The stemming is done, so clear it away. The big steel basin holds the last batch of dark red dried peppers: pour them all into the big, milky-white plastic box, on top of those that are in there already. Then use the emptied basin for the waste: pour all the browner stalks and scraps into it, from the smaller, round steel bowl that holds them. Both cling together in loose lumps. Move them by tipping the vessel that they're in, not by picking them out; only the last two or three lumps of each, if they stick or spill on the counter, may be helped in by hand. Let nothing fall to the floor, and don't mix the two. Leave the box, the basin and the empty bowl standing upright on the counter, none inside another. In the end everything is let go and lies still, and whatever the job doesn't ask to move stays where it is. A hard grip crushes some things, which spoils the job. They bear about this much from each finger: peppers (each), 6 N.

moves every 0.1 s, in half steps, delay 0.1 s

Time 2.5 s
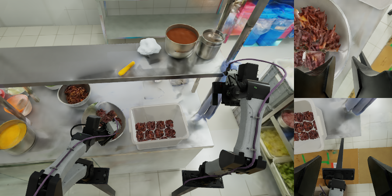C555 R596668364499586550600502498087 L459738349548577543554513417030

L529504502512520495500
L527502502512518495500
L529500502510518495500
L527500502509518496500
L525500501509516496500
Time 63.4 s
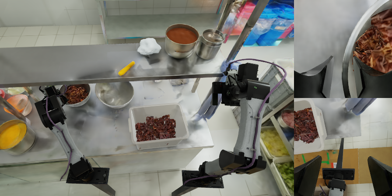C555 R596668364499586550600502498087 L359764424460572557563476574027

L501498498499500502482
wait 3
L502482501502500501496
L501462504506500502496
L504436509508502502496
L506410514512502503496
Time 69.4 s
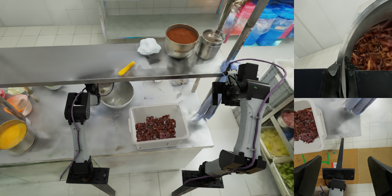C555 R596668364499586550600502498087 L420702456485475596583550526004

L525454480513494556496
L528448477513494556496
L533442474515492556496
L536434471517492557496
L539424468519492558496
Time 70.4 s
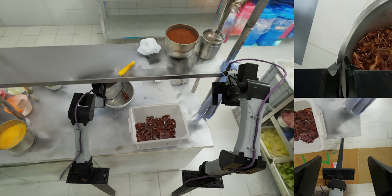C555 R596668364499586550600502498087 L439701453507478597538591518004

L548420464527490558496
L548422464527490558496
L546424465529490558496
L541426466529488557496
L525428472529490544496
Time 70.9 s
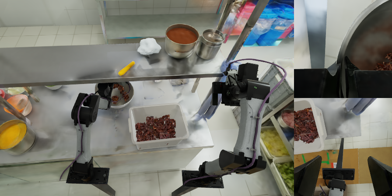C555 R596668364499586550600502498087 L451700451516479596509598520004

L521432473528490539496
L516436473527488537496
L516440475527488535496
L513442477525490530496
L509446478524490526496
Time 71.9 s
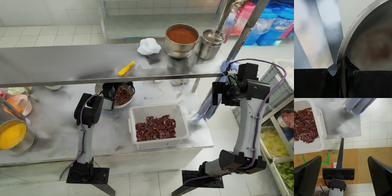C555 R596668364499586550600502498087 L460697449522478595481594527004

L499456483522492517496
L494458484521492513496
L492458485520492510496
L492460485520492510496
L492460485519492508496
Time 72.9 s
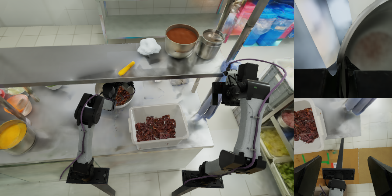C555 R596668364499586550600502498087 L460692447522470593473590535004

L496500499
hold
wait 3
L498498501
hold
hold
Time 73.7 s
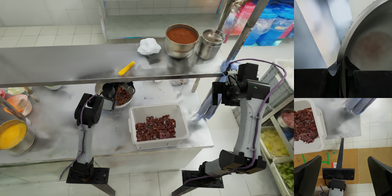C555 R596668364499586550600502498087 L460691447522470593473589535004

hold
L499504502
hold
L491496516501504484496
L483490530501506467496
L475484543503510455496
L472484552504512449496
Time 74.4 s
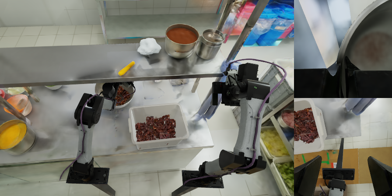C555 R596668364499586550600502498087 L460689448521467592481591537004

L464504560503512447496
L458530565499510446496
L455552568495512446496
L456556566495512444496
L455552562498512443496
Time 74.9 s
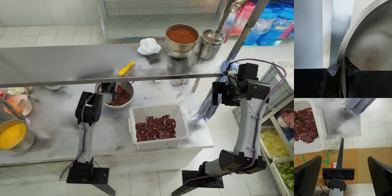C555 R596668364499586550600502498087 L454680457513453588517588544004

L452548559500512444496
L450552556500512444496
L449560554500512444496
L447568551498512441496
L446574549498512441496
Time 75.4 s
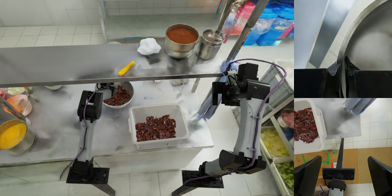C555 R596668364499587550600502498087 L447679464503446584545576547004

L445578544498512441496
L444580542500512442496
L440586535498512441496
L437590530499512439496
L433592522497512439496
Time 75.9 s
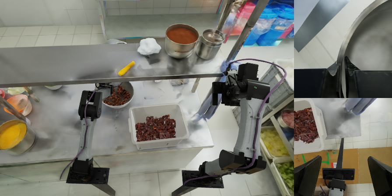C555 R596668364499587550600502498087 L437684469487445583572553546004

L430594517497512439496
L427596508495512438496
L423606500491512437496
L419612493488510436496
L415592484489510436496
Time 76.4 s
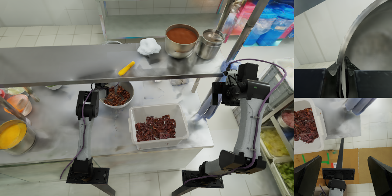C555 R596668364499587550600502498087 L424696468473455585587526541004

L413564477491508437496
L414538473493506438496
L437508480500506450496
L441508481499504452496
L440526478496506451496
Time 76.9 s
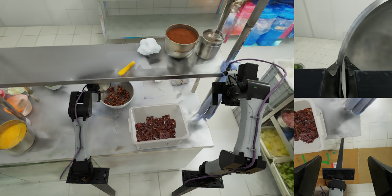C555 R596668364499587550600502498087 L408704463462470587592501540004

L451538483491506458496
L439548482486504456496
L431550480484504454496
L447542482485504458496
L445538482483506458496
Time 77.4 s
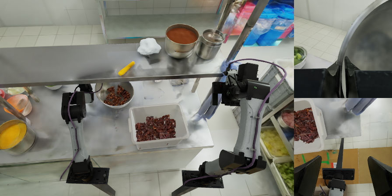C555 R596668364499587550600502498087 L395710457454487588588484544004

L445542480481506457496
L456542481482508461496
L449550475478506462496
L446558470472506461496
L458556473473506463496
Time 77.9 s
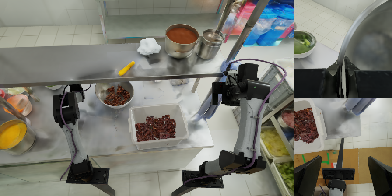C555 R596668364499587550600502498087 L384714453451503587584474548004

L455558468471504462496
L453558468471504462496
L458550471475504464496
L455546470477502466496
L453540469479500467496
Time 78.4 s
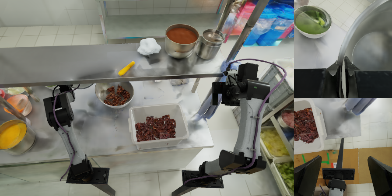C555 R596668364499587550600502498087 L372725444451529582577471556004

L455538468478498469496
L458546465477498470496
L464560460475496470496
L469574456474496469496
L484566470479498473496
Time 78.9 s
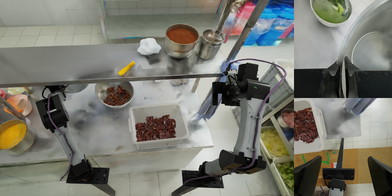C555 R596668364499587550600502498087 L360733435451548573570472566004

L491578468479496473496
L496594463477496472496
L495614455473494471496
L495608461476496474496
L501620461474494474496
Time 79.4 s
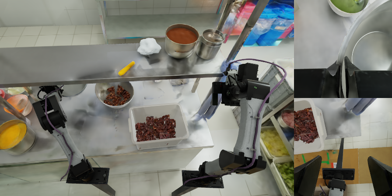C555 R596668364499587550600502498087 L357738429451557566566474570004

L509620463474496474496
L512618466476496476496
L512610466478494477496
L508592473483494480496
L506588479487496482496
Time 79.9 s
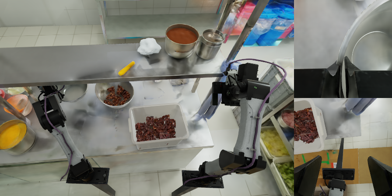C555 R596668364499587550600502498087 L358749424454566559564478574004

L505588483490496485496
L505590483490496485496
L503588484492496485496
L502584486494496486496
L501580488496496486496
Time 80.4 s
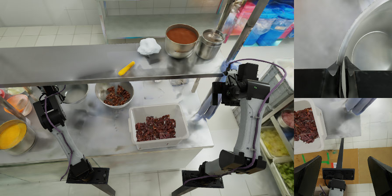C555 R596668364499587550600502498087 L358753423455568558563479574004

L501580490495496488496
L503578490495496488496
L503574490496496486496
L503568490496496486496
L503562490497496489496
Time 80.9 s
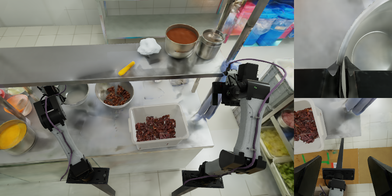C555 R596668364499587550600502498087 L358757422456569557563479575004

L503560490497496489496
L503560490497496489496
L503560488495496488496
L503556488495496488496
L503540490496498491496
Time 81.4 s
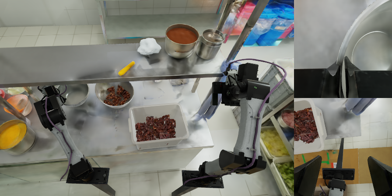C555 R596668364499587550600502498087 L358762421456571555561479576004

L502516499
L505504504
L505502504
L505502504
L505502504
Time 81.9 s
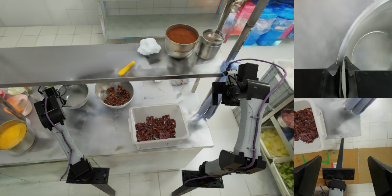C555 R596668364499587550600502498087 L357764421457572555560477577004

L505502504
L504502501
hold
hold
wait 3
L502502499498500499534
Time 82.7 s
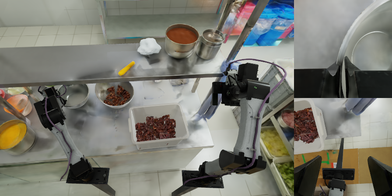C555 R596668364499587550600502498087 L358764421457572555560477576004

L502502499498500499534
L501504496498500499525
L501508490
L501508490
L503508490
L503508490
L497480482
L495452476494500500500
L489416472
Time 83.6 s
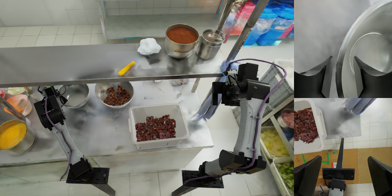C555 R596668364499587550600502498087 L358763422458571556560476576037

L482378470
L487376450501500502500
L500394437
L516430425
L517464442
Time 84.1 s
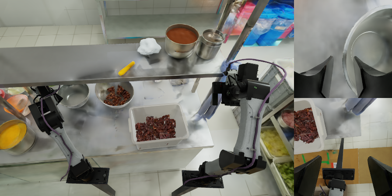C555 R596668364499587550600502498087 L356748415457572555559476577037

L530456440
L541434433
L532428447505502506500
L509430478508502509500
L498456493505502506500
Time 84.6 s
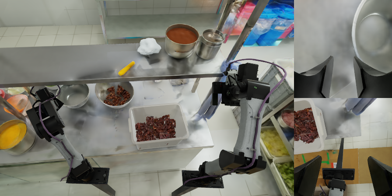C555 R596668364499587550600502498087 L363743403459573554559476577037

L500480492
L501484490
L501484490
L500484492
L500484494
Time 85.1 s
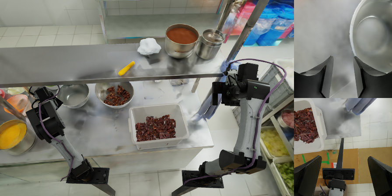C555 R596668364499587550600502498087 L363741403458572555560476577037

L499488496
L501496496
L503502497
L503504497
L502504499
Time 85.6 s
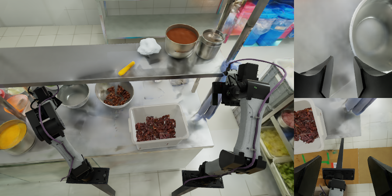C555 R596668364499587550600502498087 L363739402458572555560477576037

hold
hold
hold
hold
hold
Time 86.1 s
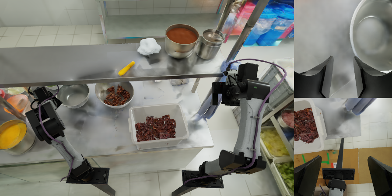C555 R596668364499587550600502498087 L363739402458572555560477576037

hold
hold
hold
hold
hold
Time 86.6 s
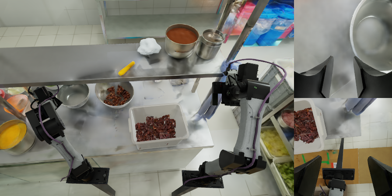C555 R596668364499587550600502498087 L363739402458572555560477576037

hold
hold
hold
hold
hold
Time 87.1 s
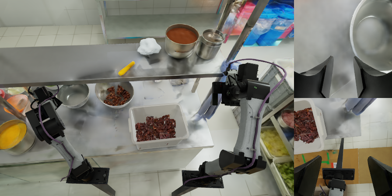C555 R596668364499587550600502498087 L363739402458572555560477576037

done
